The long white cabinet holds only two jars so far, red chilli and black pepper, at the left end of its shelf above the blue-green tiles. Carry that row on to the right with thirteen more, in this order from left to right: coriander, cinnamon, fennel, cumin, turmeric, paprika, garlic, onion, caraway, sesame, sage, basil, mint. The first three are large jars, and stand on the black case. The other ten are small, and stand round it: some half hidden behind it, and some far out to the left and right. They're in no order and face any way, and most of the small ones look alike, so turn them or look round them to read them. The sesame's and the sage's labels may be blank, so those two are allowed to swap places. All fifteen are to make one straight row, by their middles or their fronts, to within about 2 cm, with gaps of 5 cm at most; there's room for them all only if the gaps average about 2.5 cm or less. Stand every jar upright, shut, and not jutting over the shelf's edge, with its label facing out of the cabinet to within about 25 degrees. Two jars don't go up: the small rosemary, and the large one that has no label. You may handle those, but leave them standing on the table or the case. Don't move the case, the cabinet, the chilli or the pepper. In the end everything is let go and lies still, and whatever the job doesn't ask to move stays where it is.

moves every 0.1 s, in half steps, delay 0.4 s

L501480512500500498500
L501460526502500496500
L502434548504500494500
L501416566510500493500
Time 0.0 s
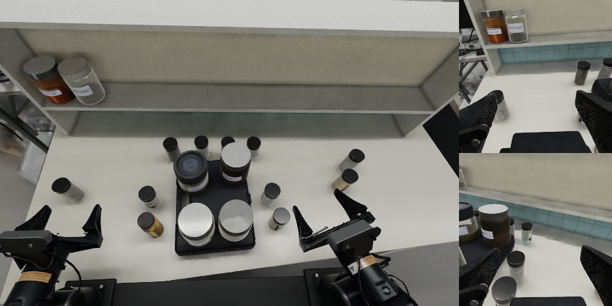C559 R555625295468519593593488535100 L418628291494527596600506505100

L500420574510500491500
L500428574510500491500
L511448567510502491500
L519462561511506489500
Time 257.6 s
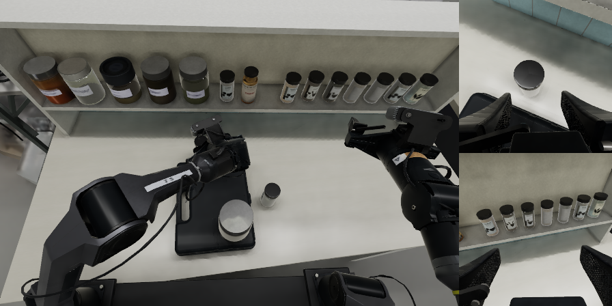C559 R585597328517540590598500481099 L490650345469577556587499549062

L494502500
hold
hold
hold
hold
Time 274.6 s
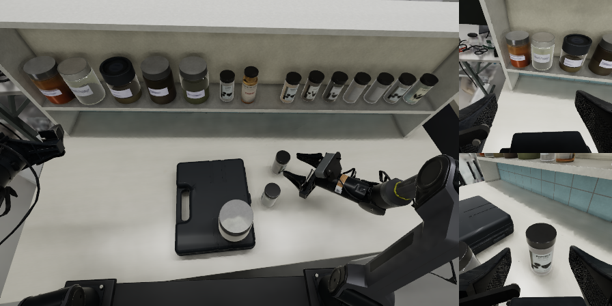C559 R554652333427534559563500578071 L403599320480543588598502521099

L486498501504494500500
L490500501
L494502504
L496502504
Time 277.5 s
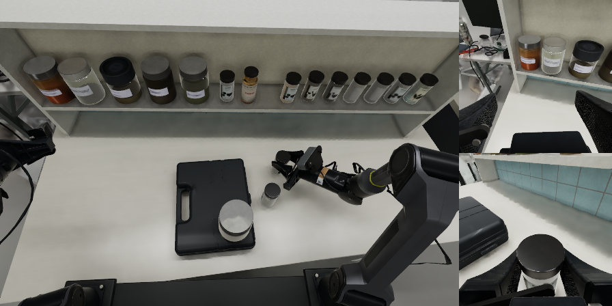C559 R545657341426533559562501578042 L398597319473540588596501529099

R500450498
R498428498
R496442498
R496466498
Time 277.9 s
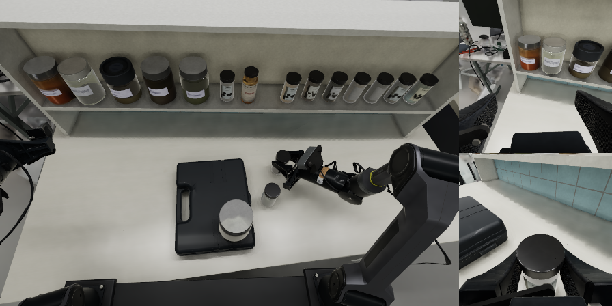C559 R545657341426533559563501578042 L398597319473540588596501529099

R498484498
R498490500
R498490500
R498490500
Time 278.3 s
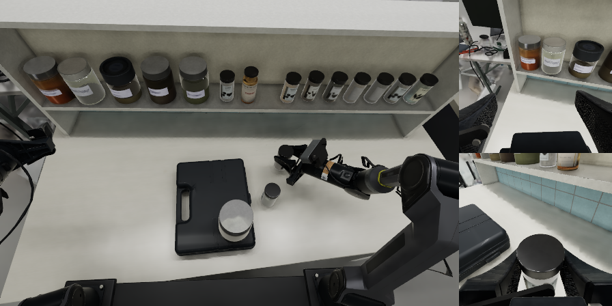C559 R545649341427535559563501578042 L398597319473540588596501529099

R498492500
R498494500
hold
hold
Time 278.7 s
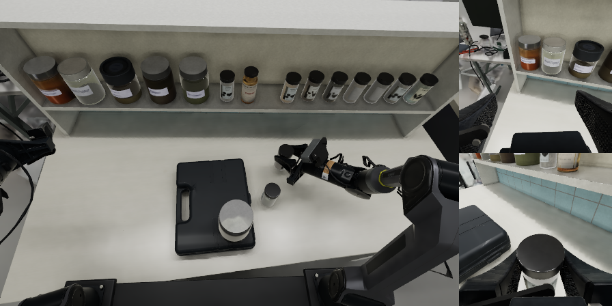C559 R545648341427535558563501578042 L398597319473540588596501529099

R494488510504510500490
R489480517506522498490
R487470525508534496490
R488468529506542494490
R492468530506544494490
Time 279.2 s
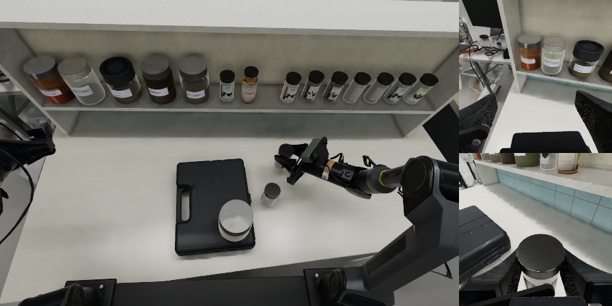C559 R545648341427535559563500578042 L398597319473540588596501529099

R495468528506544494490
R499470524504542494490
R501470522504540496490
R503470518502538496490
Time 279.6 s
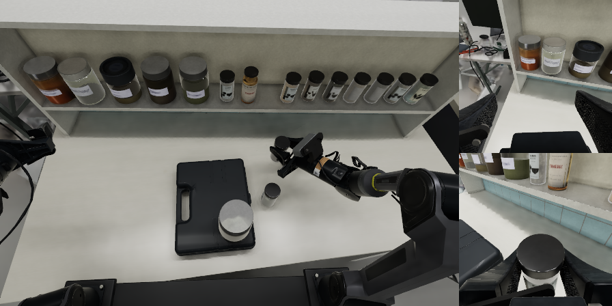C559 R541641345437532571574496567042 L398597319473540588596501529099

R505470516500536498490
R505470514498534498490
R505468516498532500490
R503466518498530502490
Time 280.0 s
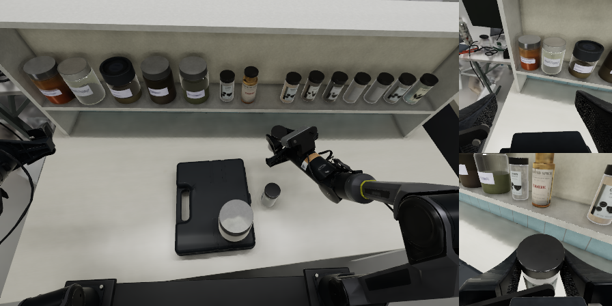C559 R539634349454529584586491550042 L398597319473540588596501529099

R503466518496528504490
R503466516494526504490
R503466516494526504490
R503468516494524504490
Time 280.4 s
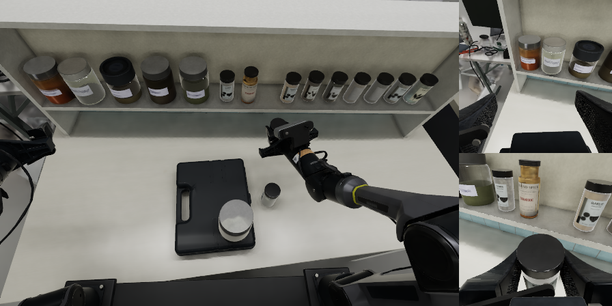C559 R538629352470529591594490534042 L398597319473540588596501529099

R501468516494522506490
R501468516492520506490
R499468516492518506490
R499472522492516506490
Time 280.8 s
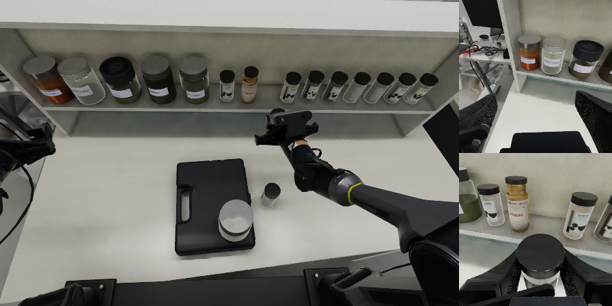C559 R538622355483529594598493520042 L398597319473540588596501529099

R497476526492514506490
R494486546494510504490
R491500564492506502490
R490516578492502500490
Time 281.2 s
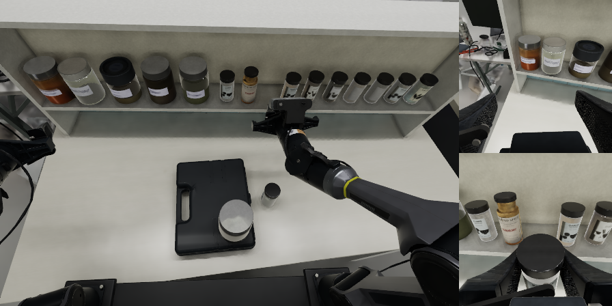C559 R538616358494531595600498507042 L398597319473540588596501529099

R494522582494500498490
R499522558
R499522552
R497520550
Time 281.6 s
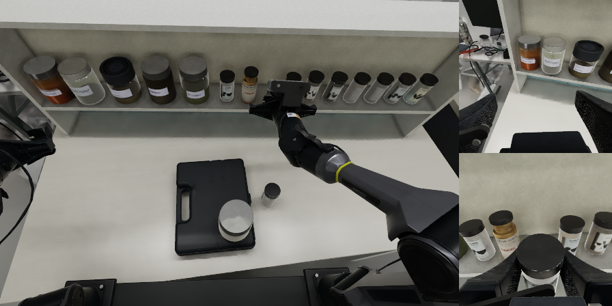C559 R536611366499532595600501501042 L398597319473540588596501529099

R497518552
R498516538498496496490
R498518530498496496490
R499520526496496496490
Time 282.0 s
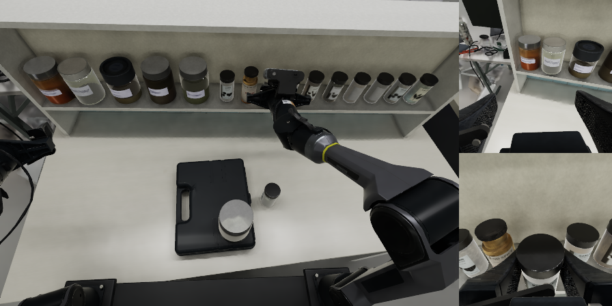C559 R536614376500533595600502499042 L398597319473540588596501529099

R499522526
R499522524
R501520520
R501520520
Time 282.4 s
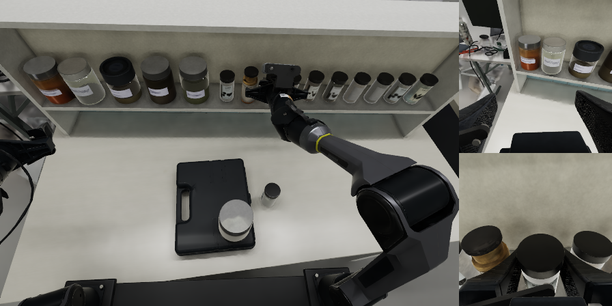C559 R536615381500532595600501499042 L398597319473540588596501529099

R501520520
R501518516
R499514510
R500512506
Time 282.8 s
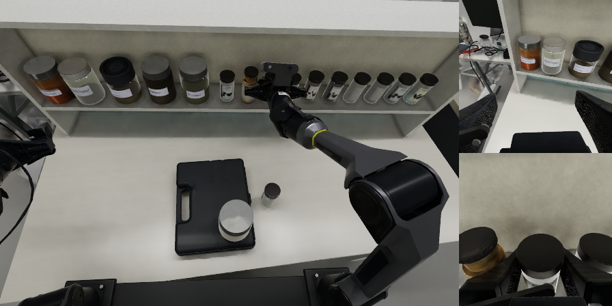C559 R536617385500533594600500500042 L398597319473540588596501529099

R500508506
R500510506
R500510504
R500510502
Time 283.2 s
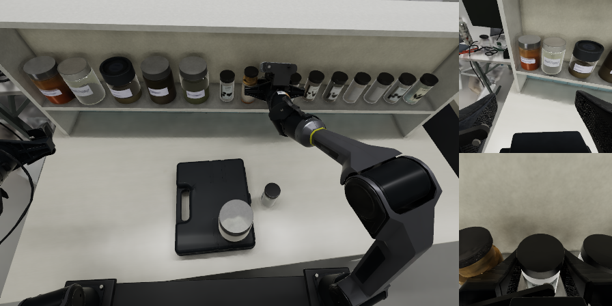C559 R536618387500533594600500500042 L398597319473540588596501529099

R500506502
hold
hold
hold
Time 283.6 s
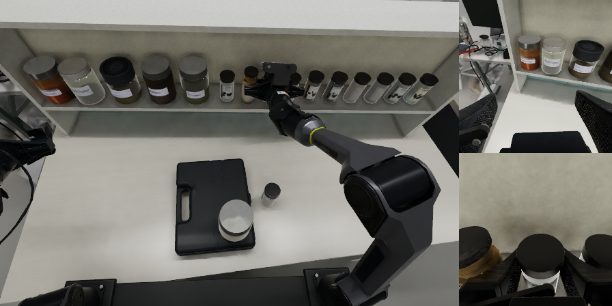C559 R536619387499534594600500501042 L398597319473540588596501529099

hold
R500498500500500500518
R500498500500500500518
R500500500500500500516
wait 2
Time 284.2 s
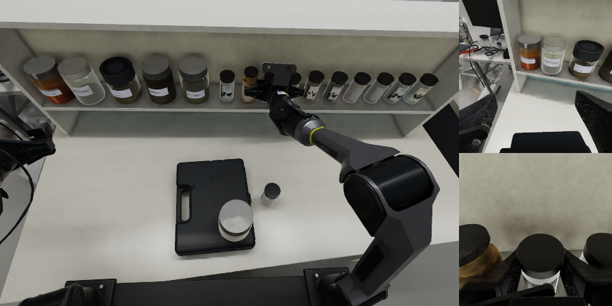C559 R536620387499534594600500501042 L398597319473540588596501529099

hold
hold
R499494478
R500484458
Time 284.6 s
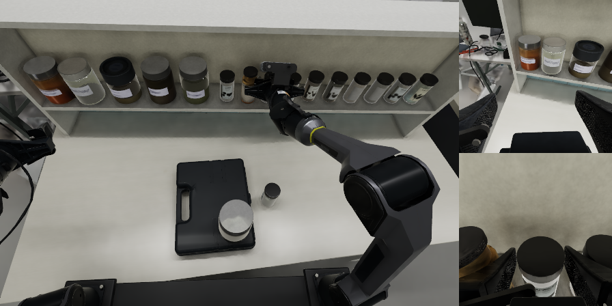C559 R536619388499534594600500501058 L398597319473540588596501529099

R501472438
R500462426
R506460420
R514462419502500500500
R536470426504500502500
R551476433
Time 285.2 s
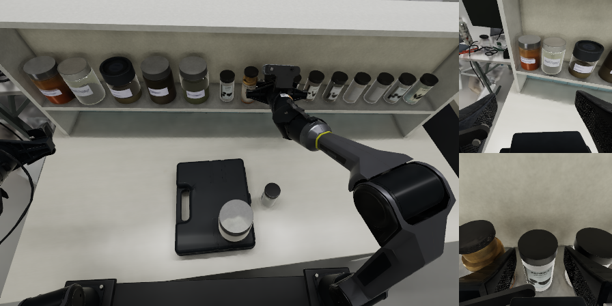C559 R536617381499535594600500501058 L398597319473540588596501529099

R561482441502500504540
R569486447502498504540
R569488447500498504528
R567488445500498504509
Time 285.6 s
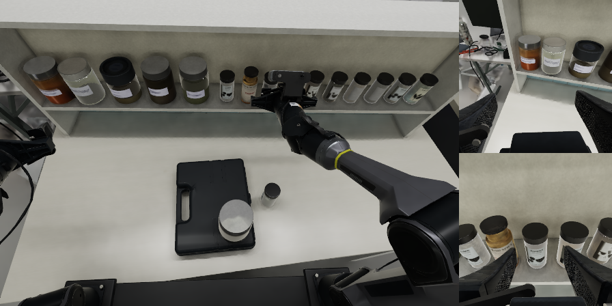C559 R539611369497534594600501502058 L398597319473540588596501529099

R565488443
R565488443
R565488443498502502500
R565488443498504502500
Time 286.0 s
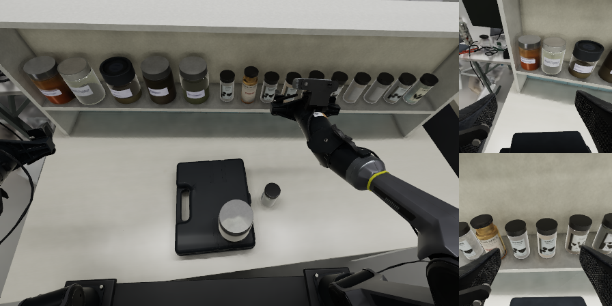C559 R549608361497533595600503503097 L398597319473540588596501529099

R563490443496508500500
R563490441494508500500
R561488439494510500500
R559488437492512498500
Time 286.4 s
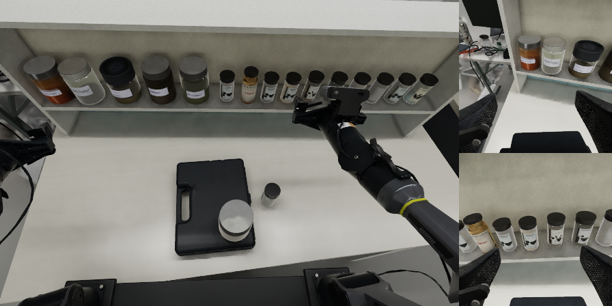C559 R561604352496532595600504502099 L398597319473540588596501529099

R538494456494508498500
R532496460494510498500
R532496462494512498500
R534494460494514498500
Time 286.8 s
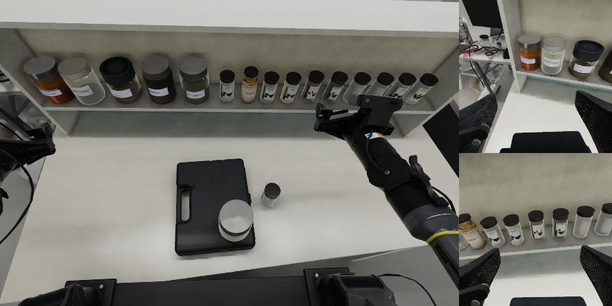C559 R572601342501534594600505497099 L398597319473540588596501529099

R525498471496510500500
R521498475496510500500
R517496477498508500500
R517496477498508500500
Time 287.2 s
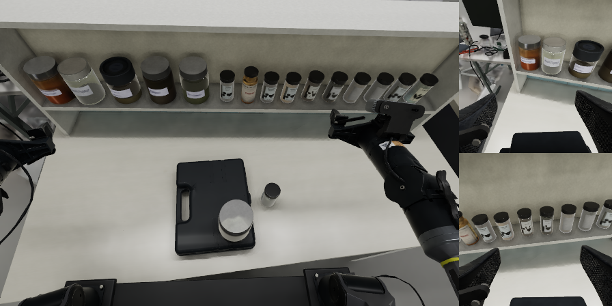C559 R577599337505536593600503493099 L398597319473540588596501529099

R517494481498508500500
R515496483498508500500
R513494485500508500500
R513490485500506500500
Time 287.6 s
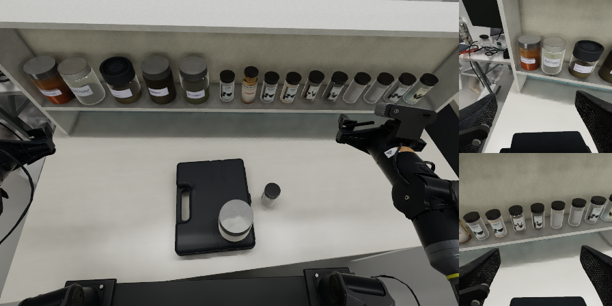C559 R581599332511538592599502488099 L398597319473540588596501529099

R513490487500506500500
R508492490
R504492496
R502490498
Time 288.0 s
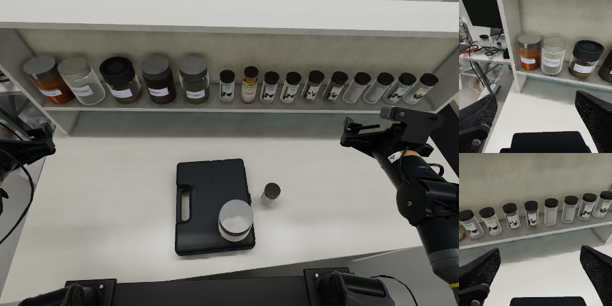C559 R584598329515540590599501483099 L398597319473540588596501529099

R502490500
R502490500
R502492500
R500492500
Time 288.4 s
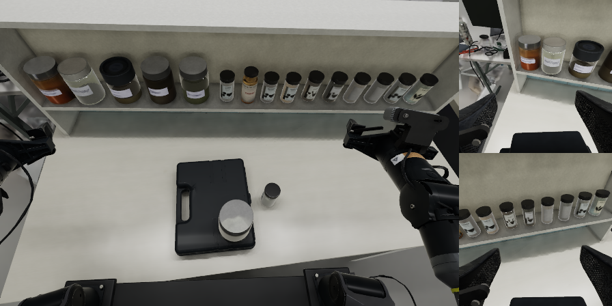C559 R585598328517541590598500482099 L398597319473540588596501529099

R500494500
hold
hold
hold
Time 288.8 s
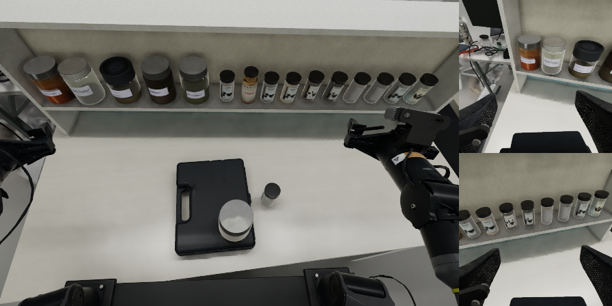C559 R585598328517541590598500481099 L398597319473540588596501529099

hold
hold
hold
hold
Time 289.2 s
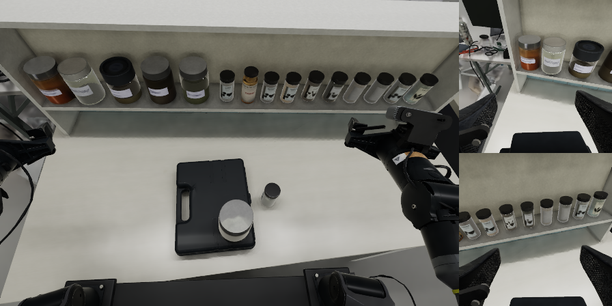C559 R585597328517540590598501481099 L398597319473540588596501529099

hold
hold
hold
hold
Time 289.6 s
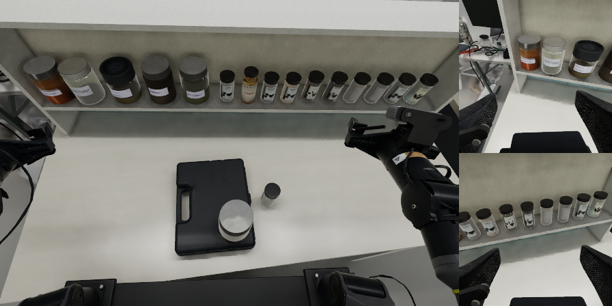C559 R585597328517540590598501481099 L398597319473540588596501529099

hold
hold
hold
hold
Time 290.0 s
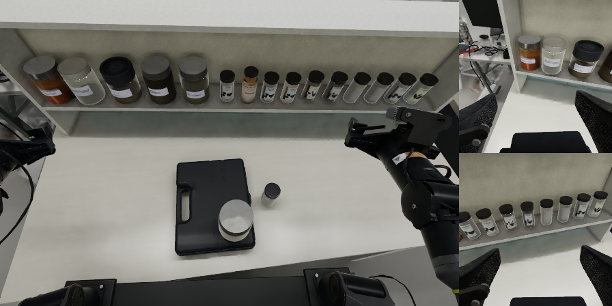C559 R585597328517540590598501481099 L398597319473540588596501529099

done
